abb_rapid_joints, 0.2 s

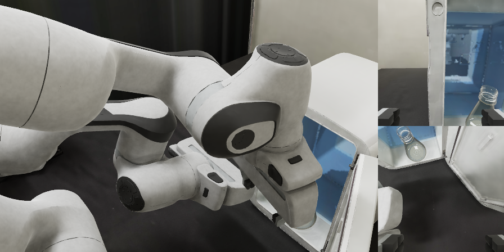R joints -1 -39 1 -159 1 121 45, 332 -340 311, 2 0 -100, -1 -100 0, 78. L joints 48 -78 -104 -122 7 157 -56, 402 -146 211, 95 19 -25, 20 -98 -1, 78. Camera -1 -727 858, 35 71 -62, 90 -44 0
T_ROB_R: MoveAbsJ [-0.6,-38.6,1.1,-158.6,0.6,121.0,45.2], vmax, fine, tool0;
T_ROB_R: g_MoveTo 78.0;
T_ROB_L: MoveAbsJ [47.9,-78.1,-103.9,-122.1,7.5,157.5,-55.6], vmax, fine, tool0;
T_ROB_L: g_MoveTo 78.0;

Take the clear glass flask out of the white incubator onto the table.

T_ROB_L: MoveAbsJ [52.2,-88.5,-104.5,-110.7,7.0,150.1,-61.0], vmax, fine, tool0;
